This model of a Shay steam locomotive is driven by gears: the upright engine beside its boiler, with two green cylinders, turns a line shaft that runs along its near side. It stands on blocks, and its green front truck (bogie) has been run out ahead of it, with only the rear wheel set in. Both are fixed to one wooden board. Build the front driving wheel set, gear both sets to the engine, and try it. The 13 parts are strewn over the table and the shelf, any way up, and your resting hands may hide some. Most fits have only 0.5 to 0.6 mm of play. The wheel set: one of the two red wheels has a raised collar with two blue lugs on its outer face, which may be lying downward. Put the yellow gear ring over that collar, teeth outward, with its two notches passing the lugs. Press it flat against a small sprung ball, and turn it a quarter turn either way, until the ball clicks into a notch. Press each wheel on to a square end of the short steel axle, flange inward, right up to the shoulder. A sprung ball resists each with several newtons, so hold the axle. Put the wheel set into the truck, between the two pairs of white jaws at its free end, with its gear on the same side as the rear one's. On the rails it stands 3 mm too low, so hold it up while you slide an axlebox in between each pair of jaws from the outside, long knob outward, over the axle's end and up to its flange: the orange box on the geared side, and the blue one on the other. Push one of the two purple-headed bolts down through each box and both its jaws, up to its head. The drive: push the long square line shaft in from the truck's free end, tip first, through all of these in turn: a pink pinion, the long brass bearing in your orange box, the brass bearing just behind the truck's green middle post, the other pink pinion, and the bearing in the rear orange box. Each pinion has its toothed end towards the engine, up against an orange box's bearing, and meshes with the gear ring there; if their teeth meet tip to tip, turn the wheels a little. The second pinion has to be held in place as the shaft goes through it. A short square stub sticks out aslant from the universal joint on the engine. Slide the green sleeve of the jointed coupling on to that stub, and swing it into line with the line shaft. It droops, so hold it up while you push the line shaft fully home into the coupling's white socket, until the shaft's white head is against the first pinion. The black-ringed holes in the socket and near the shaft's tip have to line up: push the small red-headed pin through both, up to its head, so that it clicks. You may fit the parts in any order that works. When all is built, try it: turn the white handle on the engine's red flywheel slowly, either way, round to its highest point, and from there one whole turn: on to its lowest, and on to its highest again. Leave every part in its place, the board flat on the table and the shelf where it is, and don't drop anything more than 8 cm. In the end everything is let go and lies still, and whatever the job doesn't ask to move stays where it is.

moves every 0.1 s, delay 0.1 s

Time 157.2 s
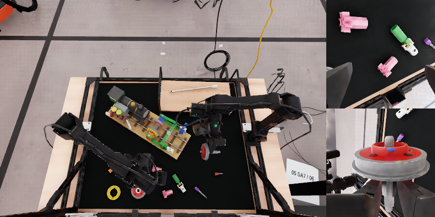C566 R549719295492561421488578561016 L491736270546589499587455480079

L488505493500501507500
L488506493500500508500
L488505493500500508500
L492503495500500505500
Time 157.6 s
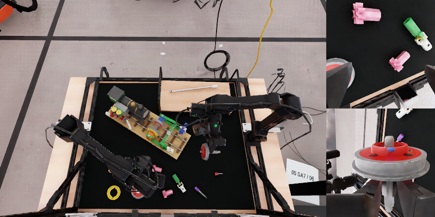C566 R549719295492561421488578561016 L486737268537593499591463479079

L492503495500501505500
L490503494500501506500
L487505492500501508500
L488505492500500508500
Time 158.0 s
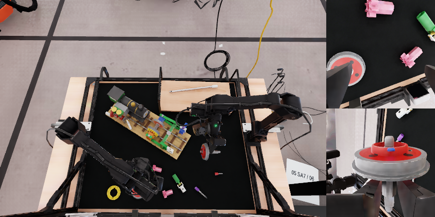C566 R549719295492561421489578561016 L482739266530596499593471478079

L488505492500500508500
L492503495500500505500
L492504495500500505500
L491504494500500506500
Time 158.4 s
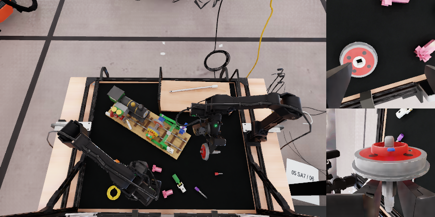C566 R549719295492561421489578561016 L478741263521598500595480478079

L488505493500501507500
L490504494500501506500
L492504495500500505500
L492504496500500505500
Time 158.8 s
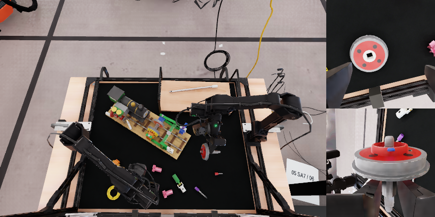C566 R549719295492561421489578561016 L473742261512599500597488477079

L493504496500500505500
L495504497500500504500
L497505498
L497506498500500501500
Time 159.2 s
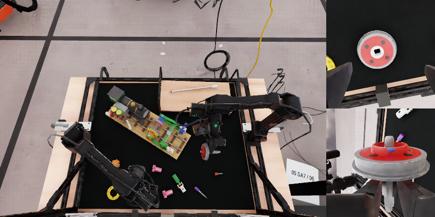C566 R549719295492561421489578561016 L471744259507600500597494477079

L497506498500500502500
L498505499
L498504499500500502500
L498504499
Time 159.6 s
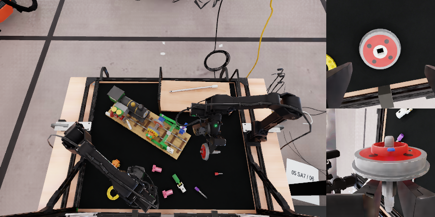C566 R549719295492561421488578561016 L470746259504600500597496477079

L498504498
L498505498500500501500
L498505499500500502500
L498505499
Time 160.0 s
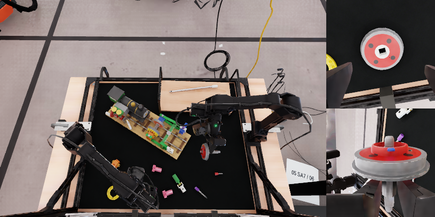C566 R549719295492561421488578561016 L469748258503600501597497477079

L498504498500501502500
L498504498
L498504498
L499502499
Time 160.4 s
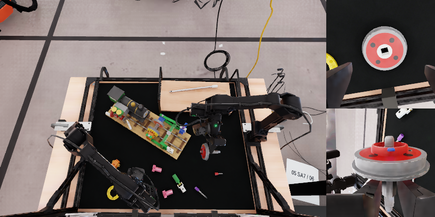C566 R549719295492561421488578561016 L468749258501600501597499477079

hold
hold
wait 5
L500506500
L500512501499499501500
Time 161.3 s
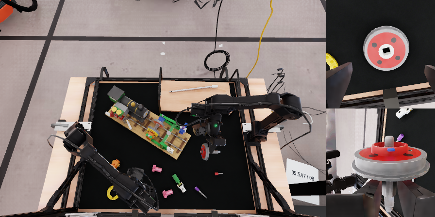C566 R549719295492561421488578561016 L468750258501600501597499477079

L500515501
L500512501
L500512500
L500513500
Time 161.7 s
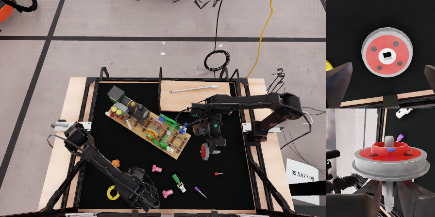C566 R549719295492561421488578561016 L468755258500600499597500478079

L500515501
L500512501
L500511500
L500511500
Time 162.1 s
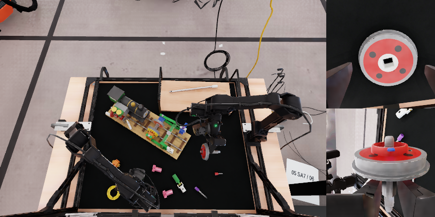C566 R549719295492561421488578561016 L468760258500600499597500478079

L499510500
L500505500
L499502500
L500501500501500500477
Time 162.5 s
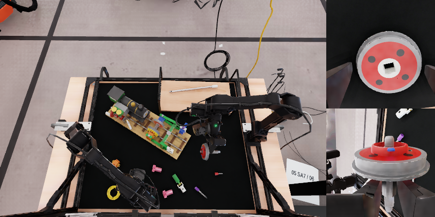C566 R549719295492561421488578561016 L468762258500600500597500477079

L500500501501499500477
L500500500500500500485
L500500500500500499489
L499500500500500500489
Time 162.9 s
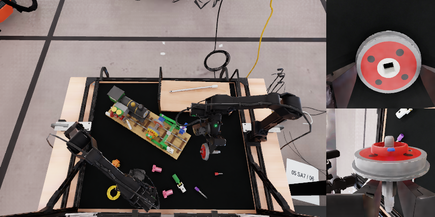C566 R549719295492561421488578561016 L468762258500600500598500478067

L500501500500500500489
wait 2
L500494500
L499489501
L500485500
L500489500
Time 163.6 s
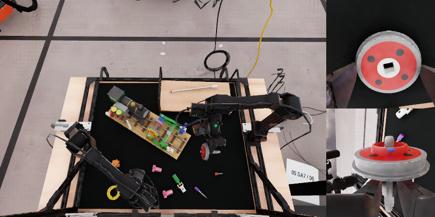C566 R549719295492561421488578561016 L467759258500600500598500478067

L500489500
L500486500
L501484500
L500489500
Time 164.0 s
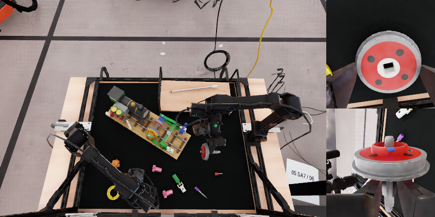C566 R549719295492561421488578561016 L468754258500600500598500478067

L500496500
hold
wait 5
R501500501499497503490 L505495502500501496490
R502499501499495507490 L509492504501503493490
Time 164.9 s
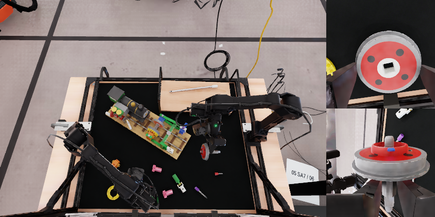C566 R549719295492560421487578561016 L468753258501600500597499478067

R502498501499494509490 L511490505502504491490
R502498501499495508490 L510490505502503491490
R501498501499495508490 L510491506501503491490
R502498501500495508490 L510491506501504491490
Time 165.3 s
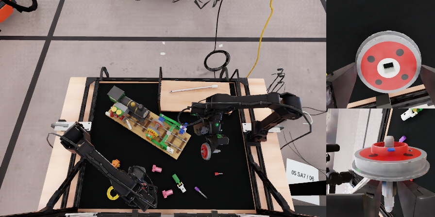C566 R550719296491558419473577558016 L472749260514599501595487473067

R502498501500495509490 L511490506502504490490
R503498500499495508490 L510491506502503491490
R502499500499494509490 L510491506501503491490
R502499500500494509490 L511491506501504490490
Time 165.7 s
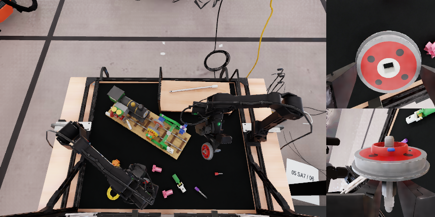C566 R551718296491557418460573555016 L476745262526596502591476467067

R502499500500495509490 L511491506502504490490
R502499499499496508490 L509492505502503492490
R502499499499495508490 L509491505501504492490
R502498499500495509490 L511492507501504490490
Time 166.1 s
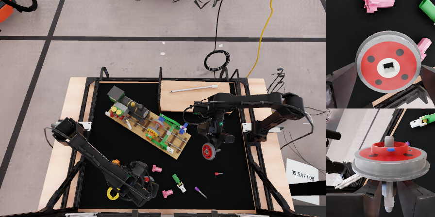C566 R551718296490555417450569552016 L480742264537593502586466463067

R502498499500494510490 L512492507502504489490
R501500500500496508490 L509493506502503492490
R501499499500496508490 L509492506502503492490
R502499498500495509490 L510492506501504491490
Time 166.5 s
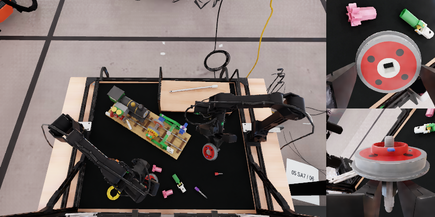C566 R552718295489554416438562548016 L484739267550587500578455457067

R502498498500494510490 L512493507502504490490
R502499499500495509490 L510494506502503492490
R502499499500496508490 L510493506502503491490
R502499498500496509490 L510493507501504491490
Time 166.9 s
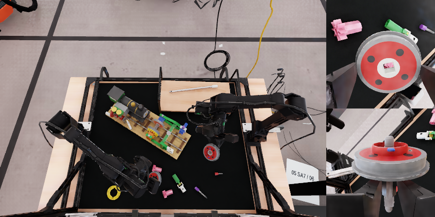C566 R553717295488552416427553543016 L489736269560580499570447452067

R502499498500495510490 L511492507501504490490
R501500499501495509490 L510493506501503492490
R501500498501496508490 L510495506502503492490
R501499498501496508490 L511494507502504491490
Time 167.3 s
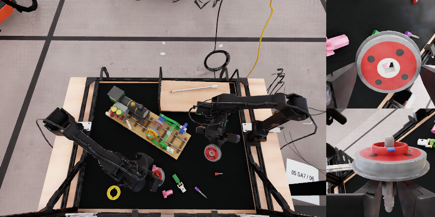C566 R553717294487551415418543538016 L493734271569572496560439448067

R501499498500495509490 L511494507502504490490
R501499498500495509490 L510493506501503491490
R502499498501496509490 L510493506501503491490
R501499498501496509490 L512493507501504491490
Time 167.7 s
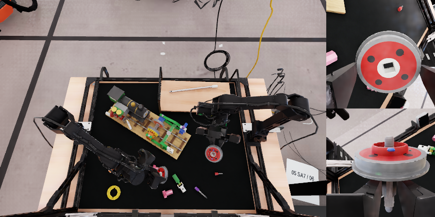C566 R554717293486550415412534534016 L497732273577564494550434445067

R501500497501495509490 L512493507502504491490
R501499498501495509490 L511493507502504491490
R501499498500496509490 L511494507502503491490
R501499498500496509490 L512493507501503491490
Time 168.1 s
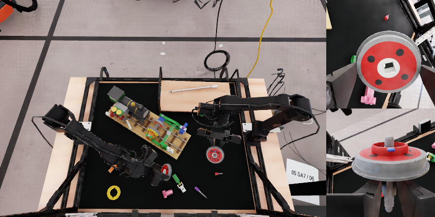C566 R555716292486549414406521528016 L503729276585552490537429440067

R501500498501496509490 L511494507501504492490
R501500498501496509490 L512494507501504492490
R501500498501497506490 L507497505501502495490
R500499498501497506490 L508497506501502494490
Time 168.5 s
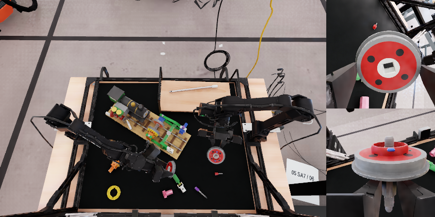C566 R555716292484548414403510523016 L507726279589543487526426438067

R500499499501497507490 L510496506501503493490
R500499499501497508490 L512495508502503492490
R501500498501496508490 L512495508502503492490
R501500498501497506490 L509497506501503494490
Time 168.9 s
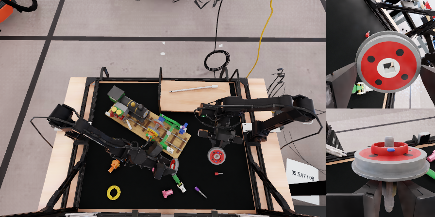C566 R555716291484548414402501519016 L511725282593534484516425436067

R501499499500497506490 L509497505501503494490
R500499499500497507490 L510494506501503493490
R500499498501497508490 L512495508502503492490
R500500498501497508490 L512495508501503492490
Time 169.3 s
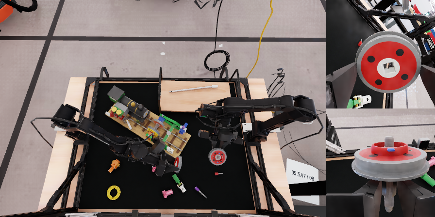C566 R555716290483547414401493515016 L515723284594526480508424435067

R500500499501497507490 L510496506501503494490
R501500498501497507490 L511495506501502494490
R500499499501497507490 L512495506501502494490
R500499499501497507490 L513494506501503493490
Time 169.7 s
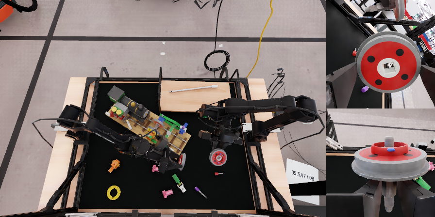C566 R555716290482547414402482511016 L520721286596517477497425434067

R500499499501497507490 L513495506501503493490
R500499499501497506490 L513495506501503493490
R500500499501498505490 L510496505501502495490
R500499499501498506490 L511497502501501496490
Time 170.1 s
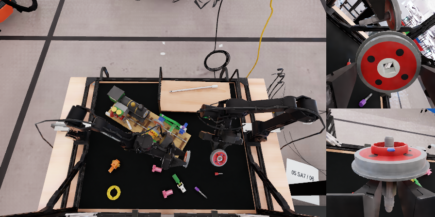C566 R555716289481547413404473506016 L525719289596509473488426434067

R500499499501497506490 L512499500
R499499499502497506490 L512498500500501498490
R499500499502497506490 L511498500500501498490
R500499499501498505490 L510499500
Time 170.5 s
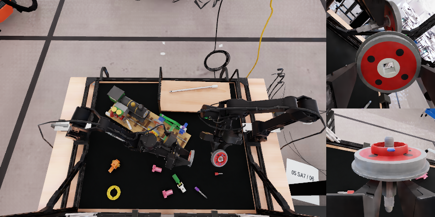C566 R555716289481547414406467503016 L529718289596506472486426434067

R500500499501498505490 L510498500500501498490
R500499499501498504490 L508499500
R500499500 L505500500
R499499500501497509490
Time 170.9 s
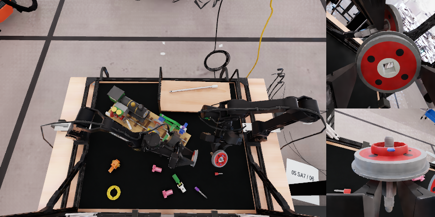C566 R556716289481547414408462500016 L533718289596504471483427434067

R498499498503494515490
R499499498504492518490
R499499498504492518490
R498499500504492518490
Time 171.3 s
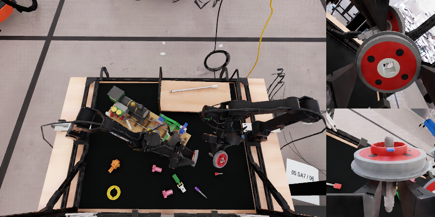C566 R555716288479546414419442489016 L533718289596504471483427434067

R498499500504492518490
R498499500504492518490
R497499500505492518490
R497498501505492518490
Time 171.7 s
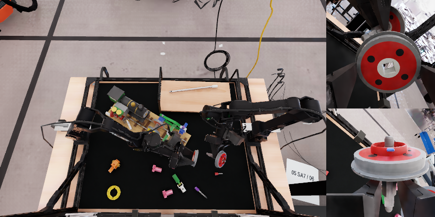C566 R554715288477545414437426477016 L533718289596504471483427434067

R497498502505492518490
R496497502505492517490
R496498503505493516490
R497498502503495512490
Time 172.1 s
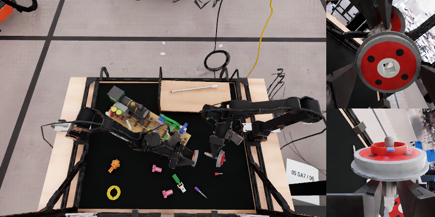C566 R553714289476546414459415466016 L533718289596504471483427434067

R497499503503496510490
R497499503503495511490
R497498503503495512490
R497498503503495511490
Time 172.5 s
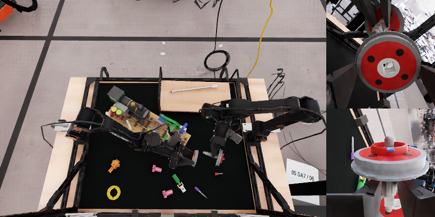C566 R552714290475546415473412461016 L533718289596504471483427434067

R496498503503496510490
R496498503504495511490
R497498503503496508490
R499499502501499503490
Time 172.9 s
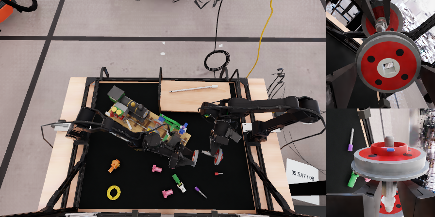C566 R551714291474546415488411456016 L533718289596504471483427434067

hold
hold
hold
hold
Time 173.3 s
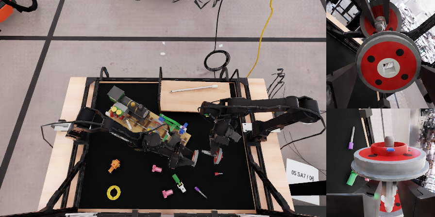C566 R551714291474546415489411455016 L533718289596504471483427434067

L502498504
L503496509501500499490
L503495509
L501496504
L501497503
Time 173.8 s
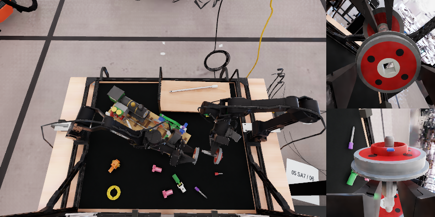C566 R551714291474546415489411455016 L534717291596504471483427433067

L502496506
L502495507
L502496506
L501498504
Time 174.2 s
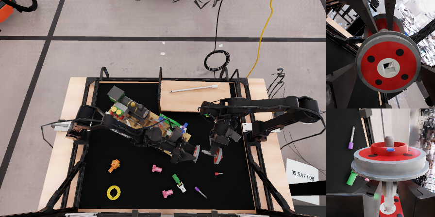C566 R551714291474546415489411455016 L535715294596504471483427433067

L501497503
L502497504
L502497505
L501498503
